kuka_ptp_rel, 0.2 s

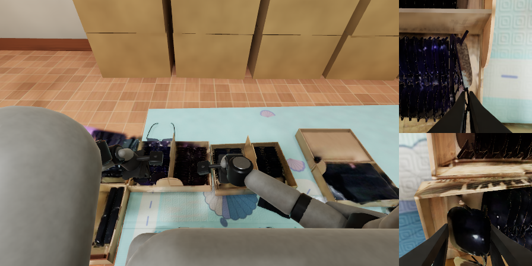R joints -7 20 -48 -98 -66 45 -68, 469 -46 67, 19 2 -98, 98 3 19, 41. L joints -19 57 -42 -92 -9 7 -52, 456 249 94, 7 -34 -94, -100 -3 -6, 4. Torso joints 11. Base. Camera 64 60 733, 69 -1 -72, 0 -100 1

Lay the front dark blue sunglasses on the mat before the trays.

R: PTP_REL {A1 -0.99, A2 3.73, A3 -2.99, A4 -8.06, A5 -2.29, A6 5.69, A7 -2.26}
R: GRIP(35.1)
L: PTP_REL {A1 0.04, A2 6.86, A3 -1.22, A4 -8.11, A5 1.51, A6 0.20, A7 7.18}
L: GRIP(0.0)
